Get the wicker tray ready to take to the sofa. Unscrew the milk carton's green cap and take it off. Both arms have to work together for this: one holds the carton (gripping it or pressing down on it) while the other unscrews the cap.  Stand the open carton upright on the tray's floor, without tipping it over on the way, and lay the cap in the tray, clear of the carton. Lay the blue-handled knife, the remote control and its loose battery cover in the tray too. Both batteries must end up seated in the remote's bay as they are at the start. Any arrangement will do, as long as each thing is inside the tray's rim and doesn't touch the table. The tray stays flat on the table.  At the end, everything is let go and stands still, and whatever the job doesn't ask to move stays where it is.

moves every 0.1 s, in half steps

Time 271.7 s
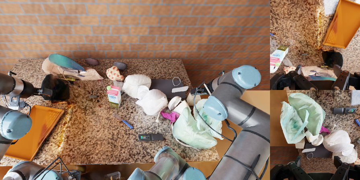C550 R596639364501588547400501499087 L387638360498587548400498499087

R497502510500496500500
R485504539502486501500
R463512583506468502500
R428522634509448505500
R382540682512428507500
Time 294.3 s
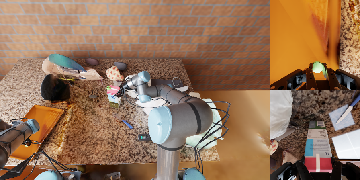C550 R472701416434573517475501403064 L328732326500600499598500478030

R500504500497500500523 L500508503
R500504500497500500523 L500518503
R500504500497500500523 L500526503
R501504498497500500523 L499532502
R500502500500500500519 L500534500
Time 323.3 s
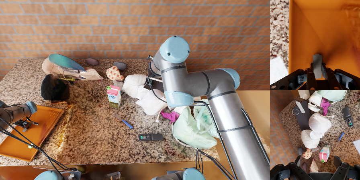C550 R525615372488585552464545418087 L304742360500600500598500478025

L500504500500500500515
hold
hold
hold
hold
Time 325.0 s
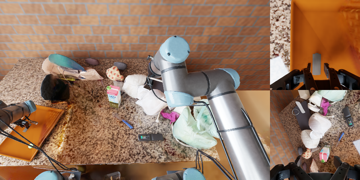C550 R525615372488585552464545418087 L304738360500600499598500478040

L499462502500500500540
L499464502500500500540
L500472500500500500540
L500480500500500500527
L500486500500500500512
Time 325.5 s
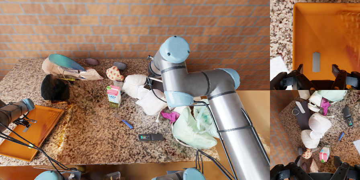C550 R525615372488585552464545418087 L304734360500600499598500478081

L499492502502500501508
L499494502
L499496502
hold
hold
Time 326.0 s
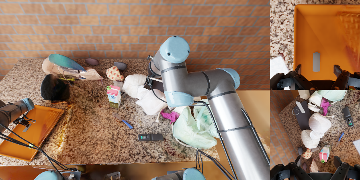C550 R525615372488585552464545418087 L304733360500600500598500478087

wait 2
L507498511498502499500
L526490541498512499500
L558474588498526499500
L600456645500544500500
L652438695500564500500
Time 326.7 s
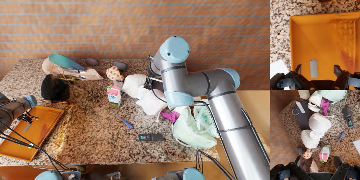C550 R525615372488585552464545418087 L308731366500600500596500472087

L632448665500554500500
L681434690500566500500
L641450638498550499500
L700432667498566499500
L658446626498550499500
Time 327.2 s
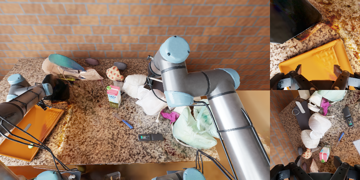C550 R525615372488585552464545418087 L330722392500600500583500444087

L726426652500568500500
L680442614500552500500
L755422632500570500500
L701440597500554500500
L775418606500572500500
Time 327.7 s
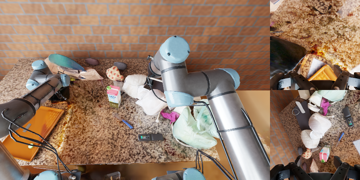C550 R525615372488585552464545418087 L365710414500600500559500419087

L716438575498556499500
L785418574498572499500
L723436550497556500500
L784418540500570500500
L720438525500552500500
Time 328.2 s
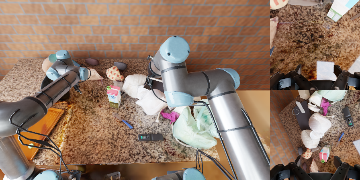C550 R525615372488585552464545418087 L402699424500600500530500405087

L772422510500564500500
L708440501500550500500
L749428484499560502500
L766422465499564502500
L716438468499552502500
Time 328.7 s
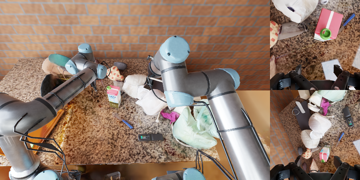C550 R525615372488585552464545418087 L439688424500600500500500400087

L715436456500552500500
L687444453500546500500
L651454456500538500500
L606468469500526500500
L564482479500516500500
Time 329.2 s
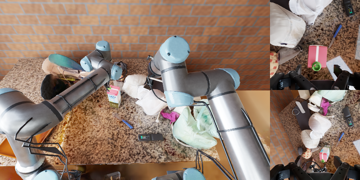C550 R525615372488585552464545418087 L464680418500600501478501402087

L534492489499508502500
L517496495
L508500499
L506502499
hold
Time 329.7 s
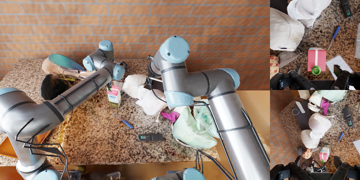C550 R525615372488585552464545418087 L468680417499600500476500403087

hold
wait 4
L497508500
L497518500
L498528499
L498536499
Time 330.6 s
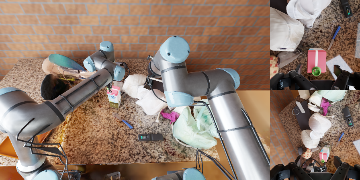C550 R525615372488585552464545418087 L468681417499600500476500403087

L498538499
L498540499
L498542499
L498542499
L500542500
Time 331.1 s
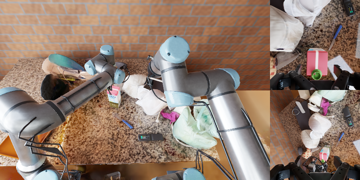C550 R525615372488585552464545418087 L468687417499600500476500403087

L500542500
L500542500
L500542497
L500542497
L500542497
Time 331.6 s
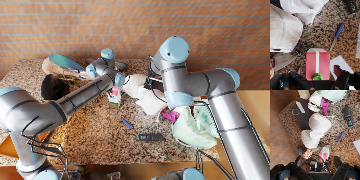C550 R525615372488585552464545418087 L468693417499600500476500403087

L501542498
L501542498
L501542498
L500542500
L500536500
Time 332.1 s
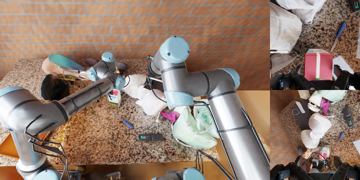C550 R525615372488585552464545418087 L468699417499600500476500403087

L498528499
L498520499
L498514499
L498510499498500499490
L500506500498500499490
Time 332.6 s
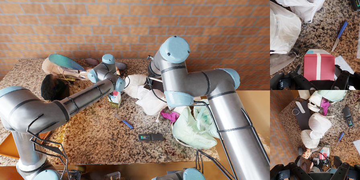C550 R525615372488585552464545418087 L468702417499600500476500403087

L500504500500500500460
L500502500500500500460
L500502500500500500460
L500502500500500500460
L498502499500500500460
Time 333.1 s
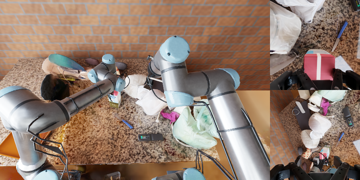C550 R525615372488585552464545418087 L468702417499600500476500403064

L500502497500500500460
L500502497500500500460
L500502497500500500460
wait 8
L498496499
L498490499
L498486499
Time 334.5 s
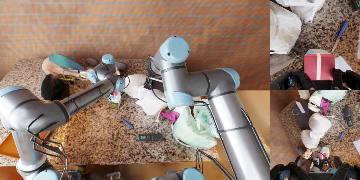C550 R525615372488585552464545418087 L468702417500600500476500403064

L498480499
L500472500
L502464501
L502460501
L502458501
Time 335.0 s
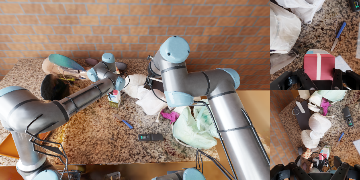C550 R525615372488585552464545418087 L468700417499600500476499403064

L502458501
L502456501
L502456501
L502456501
L502456501
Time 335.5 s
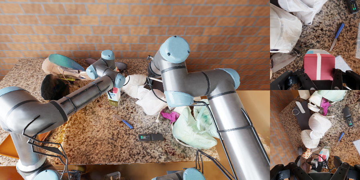C550 R525615372488585552464545418087 L468695417499600500476499403064

L500456500
L500464500
L500472500
L502480501
L502486501
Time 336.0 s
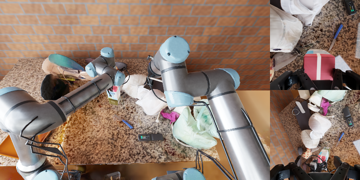C550 R525615372488585552464545418087 L468690417499600500476499403064

L502490501
L500494500
hold
hold
hold
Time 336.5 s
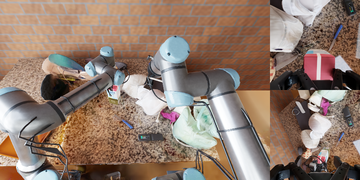C550 R525615372488585552464545418087 L468689417500600500476500403064

hold
L500504500
L500504500
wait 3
L488502503
L454500510
L402498517
L338496525
L269490525
L204488517
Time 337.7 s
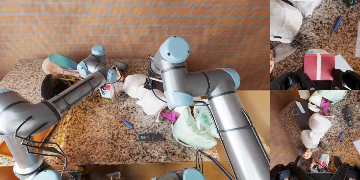C550 R525615372488585552464545418087 L450689420499600500476500403064

L255490508
L217490491500498500490
L292492487
L241492464
L301492468
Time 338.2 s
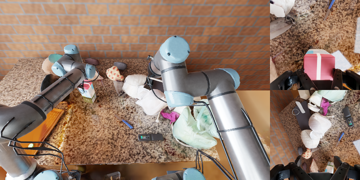C550 R525615372488585552464545418087 L412688419499600500476499403064

L240492439
L300494447
L244494411
L303494427
L252496385
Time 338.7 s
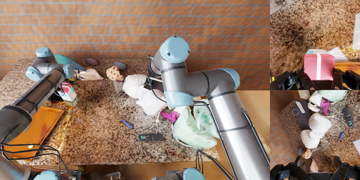C550 R525615372488585552464545418087 L378688410499600500477499403064

L312496406
L268496361501498498490
L324496390
L291498346
L273500304
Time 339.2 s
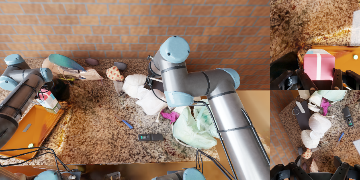C550 R525615372488585552464545418087 L346688392500600500477500403064

L316500333
L311502301
L323502282
L366502324
L373504309
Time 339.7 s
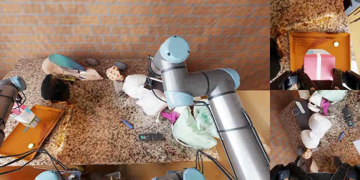C550 R525615372488585552464545418087 L318688362500600500478500403064

L390504310500498500490
L402504311
L421504329
L443502366
L465502412
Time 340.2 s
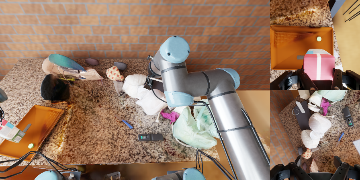C550 R525615372488585552464545418087 L305689337500600500478500402064

L480500448
L490498474
L494498488
L498498493
L498498496
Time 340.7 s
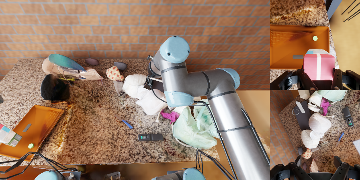C550 R525615372488585552464545418087 L303689332500600500478500402064

hold
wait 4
L500510500
L500520500
L500530497
L500538497
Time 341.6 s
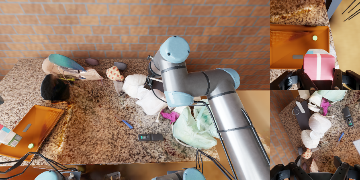C550 R525615372488585552464545418087 L303691332500600500478500402064

L498542496500498500490
L498544496
L498546496
L500546497
L500538497
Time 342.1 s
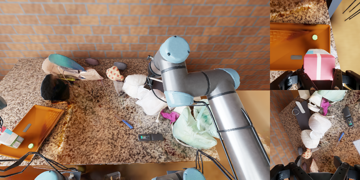C550 R525615372488585552464545418087 L302697331500600500479500402064

L500532500
L500522500
L500516500
L500512500500498500523
L500508500500500500523
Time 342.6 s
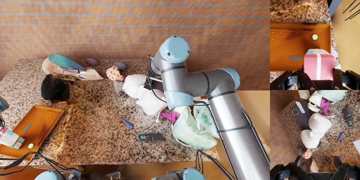C550 R525615372488585552464545418087 L302700331500600500479500402064

L500506500500500500523
L500504500498500499523
L500504500498500499523
L501504498498500499510
L501492498
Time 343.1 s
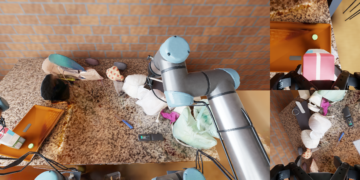C550 R525615372488585552464545418087 L302701331500600500479500402087

L500480500
L500470500
L500462500
L500456500
L500456500
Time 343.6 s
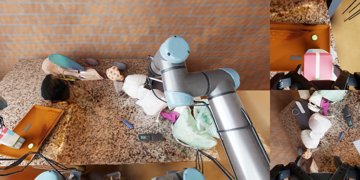C550 R525615372488585552464545418087 L302697331500600500479500402087

L500456500
L500456500
L500456500
L500456500
L499456502
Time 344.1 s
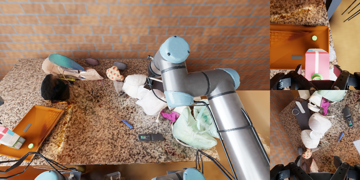C550 R525615372488585552464545418087 L302691331500600500479500402087

L499456502
L500464500
L500474500
L500484500
L500490500
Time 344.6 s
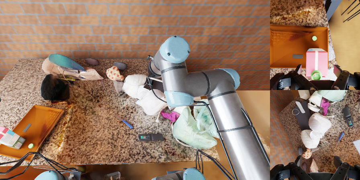C550 R525615372488585552464545418087 L302687331500600500479500402087

L500492500
L500494500
hold
hold
hold
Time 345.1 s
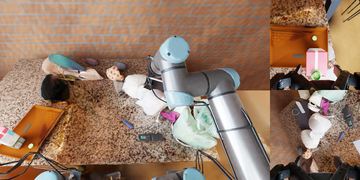C550 R525615372488585552464545418087 L302686331500600500479500402087

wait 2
L502504504
L508506519
L519510540
L534514570500498500500
L552520599500496500500
L574526626
L595530651500494500500
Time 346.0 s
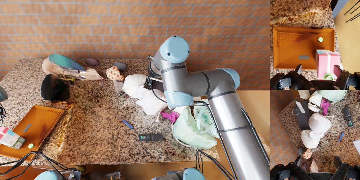C550 R525615372488585552464545418087 L308687342499600500480500402087

L621536673498494499500
L649542689498492499500
L678546701498492499500
L647536656500494500500
L671538657500494500500
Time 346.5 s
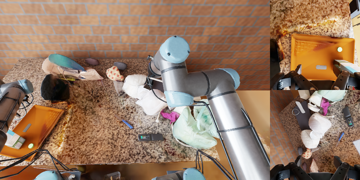C550 R525615372488585552464545418087 L329693369500600500484500401087

L701542658500492500500
L666534625
L704540632500494500500
L741546631500492500500
L699538603
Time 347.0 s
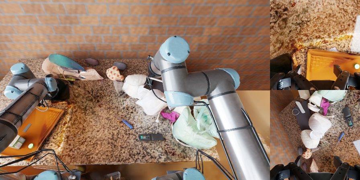C550 R525615372488585552464545418087 L358698390500600500487500401087

L741544601500494500500
L777550591500492500500
L729540568
L769546559500494500500
L700536537
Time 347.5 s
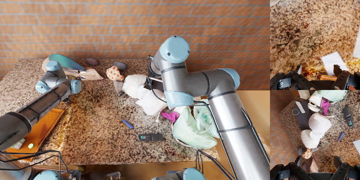C550 R525615372488585552464545418087 L394705403500600500491500400087

L745542527499494502500
L789550508499492502500
L740542502499494502500
L777548481500492500500
L704536480
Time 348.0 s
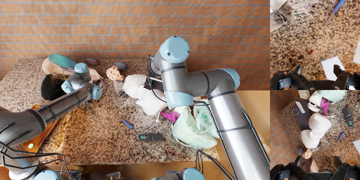C550 R525615372488585552464545418087 L428710405499600500494500400087

L743544457500494500500
L775550431500494500500
L726542439
L752546413500494500500
L761550387500492500500
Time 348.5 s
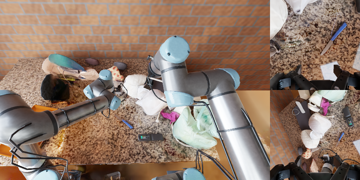C550 R525615372488585552464545418087 L464716398499600500497500400087

L708540404500494500500
L719544380500494500500
L720548360500494500500
L673538384
L677542365500494500500
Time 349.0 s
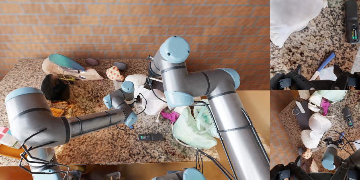C550 R525615372488585552464545418087 L501723379500600501500501400087

L672542353500494500500
L673544338500494500500
L665542332499494502500
L646540337
L622534354499496502500
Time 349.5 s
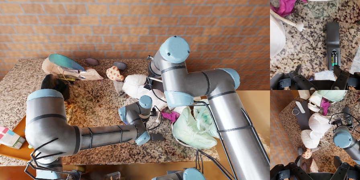C550 R525615372488585552464545418087 L523728359500600500503500400087

L594528380
L566522412
L540516442
L524510466
L512506481
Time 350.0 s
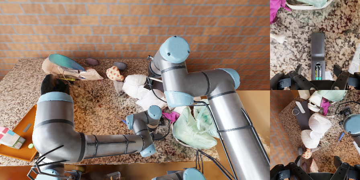C550 R525615372488585552464545418087 L535732344499600500504500400087

L506506489
L504504495
L502504497
L501504498
hold
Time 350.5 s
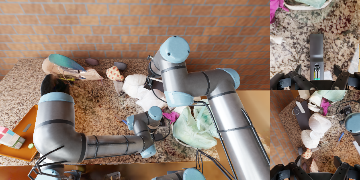C550 R525615372488585552464545418087 L535732343499600500504500400087

hold
hold
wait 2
L500508500501498498488
L498516499501498498488
L498524499500496500488
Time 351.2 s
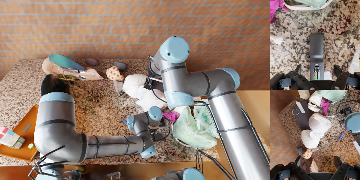C550 R525615372488585552464545418087 L536733343500600500505500400084

L496532499
L496534499500496500493
L496536499
L496536499
L496538499
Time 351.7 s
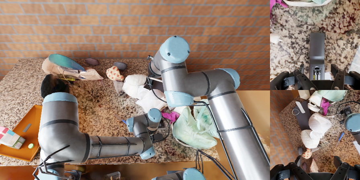C550 R525615372488585552464545418087 L536738343500600500506500400075

L496538499
L496538499
L497532498
L498526499
L498518499
